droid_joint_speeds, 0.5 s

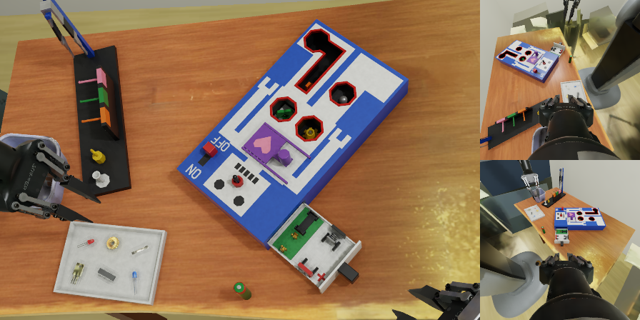R joints 6 -6 -87 131 51 -21 -8, 279 -223 113, 36 46 -81, 78 -63 -1, 25. L joints -38 -41 118 -95 -49 -4 40, 387 168 83, -13 -50 -86, -98 22 2, 26. Camera 152 -199 850, 36 21 -91, 8 -98 -19

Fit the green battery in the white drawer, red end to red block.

[0.00, 0.00, 0.00, 0.00, 0.00, 0.00, 0.00, 0.74, 0.19, 0.02, -0.13, -0.04, -0.05, -0.19, -0.09, 0.74]
